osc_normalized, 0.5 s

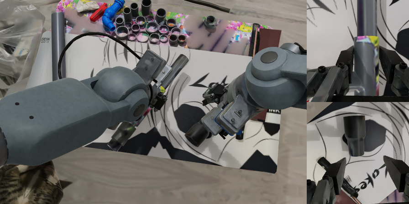R 438 -160 103, 17 17 -97, 80 55 24, 57. L 531 -47 56, 30 -29 -91, -76 -65 -4, 33. Camera 171 41 1043, 32 -7 -94, -22 -97 0

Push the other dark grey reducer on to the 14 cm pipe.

[-0.026, -0.011, -0.091, -0.071, 0.033, -0.009, -0.12, 0.000, 0.000, 0.000, 0.000, 0.000, 0.000, 1.00]
